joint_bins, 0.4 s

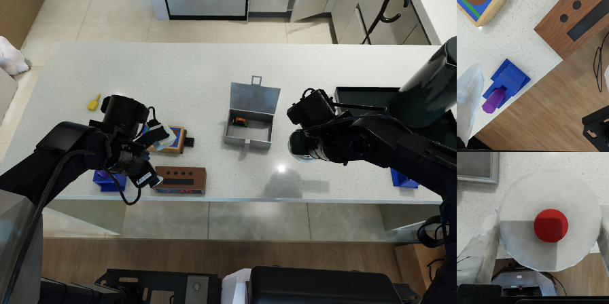R joints 40 116 -99 49 -22 37, 363 -103 158, 48 -3 -88, -3 -100 2, 74. L joints -11 93 -69 46 4 38, 293 274 151, 28 0 -96, -72 -66 -21, 94. Camera 72 74 691, 43 2 -90, 4 -100 0

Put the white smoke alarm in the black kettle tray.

104 119 143 115 136 109 85 113 143 114 144 141 135 244
